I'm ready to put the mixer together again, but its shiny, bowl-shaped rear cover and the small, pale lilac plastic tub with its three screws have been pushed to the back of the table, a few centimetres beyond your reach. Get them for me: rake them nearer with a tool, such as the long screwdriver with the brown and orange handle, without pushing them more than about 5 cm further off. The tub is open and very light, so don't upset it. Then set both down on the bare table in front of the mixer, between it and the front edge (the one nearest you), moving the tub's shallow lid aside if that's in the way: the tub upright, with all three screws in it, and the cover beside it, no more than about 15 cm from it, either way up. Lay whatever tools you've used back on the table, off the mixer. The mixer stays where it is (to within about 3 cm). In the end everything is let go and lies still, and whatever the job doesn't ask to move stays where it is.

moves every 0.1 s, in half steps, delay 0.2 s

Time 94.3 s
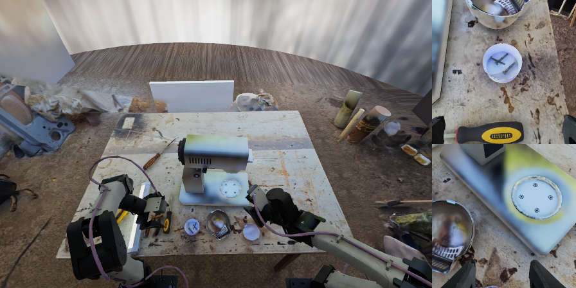C549 R530688339447564556571499570036 L449697330569572497497499400081

hold
hold
hold
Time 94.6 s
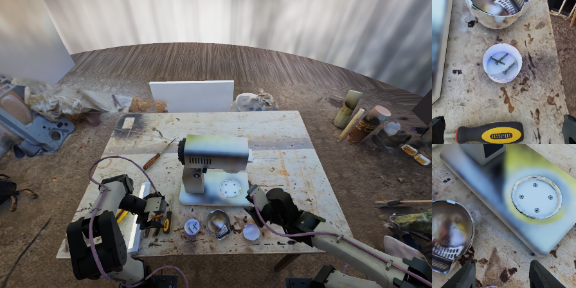C549 R530688339447564556571499570036 L449697330569572497497499400081

done
